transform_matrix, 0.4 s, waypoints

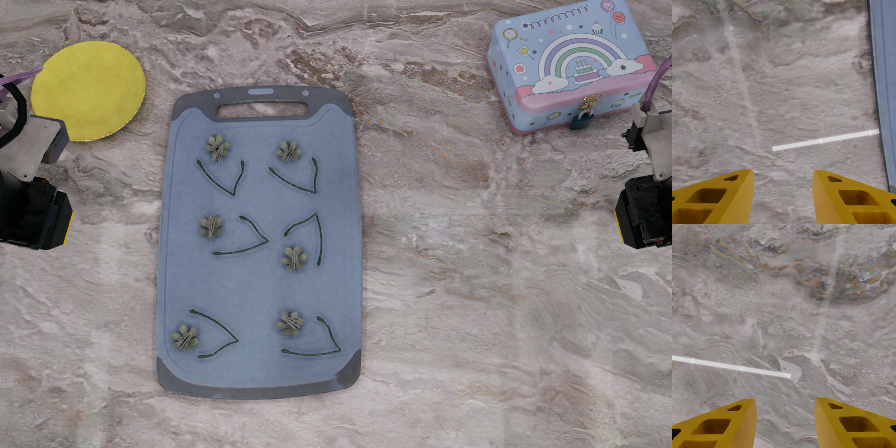R 289 -321 124, 15 1 -99, 19 -98 2, 30. L 287 322 128, 13 -3 -99, -20 -98 0, 30. Camera -1 -10 871, 36 2 -93, 1 -100 -2
right matrix: 0.971 0.191 0.146 0.289 0.191 -0.981 0.013 -0.321 0.145 0.016 -0.989 0.124; gripper: 0.030
left matrix: 0.970 -0.201 0.133 0.287 -0.199 -0.980 -0.029 0.322 0.136 0.002 -0.991 0.128; gripper: 0.030

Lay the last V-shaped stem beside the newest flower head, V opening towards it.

right matrix: 0.970 0.196 0.144 0.286 0.195 -0.981 0.020 -0.321 0.145 0.009 -0.989 0.126
left matrix: 0.971 -0.199 0.134 0.287 -0.198 -0.980 -0.020 0.322 0.135 -0.007 -0.991 0.128
